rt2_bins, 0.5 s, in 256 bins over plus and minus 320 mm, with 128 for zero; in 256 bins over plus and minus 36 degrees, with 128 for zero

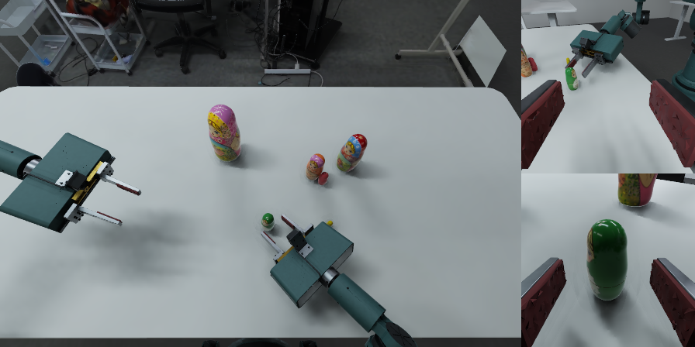R 505 -37 47, 71 62 -34, 66 -75 0, 51. L 508 237 183, -31 -92 -26, -95 32 0, 50. Base. Head 0 62. Camera 352 0 589, 47 0 -88, 0 -100 0

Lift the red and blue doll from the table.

0 121 122 136 128 128 128 106 128 128 128 128 128 128 110 128 128 128 128 128
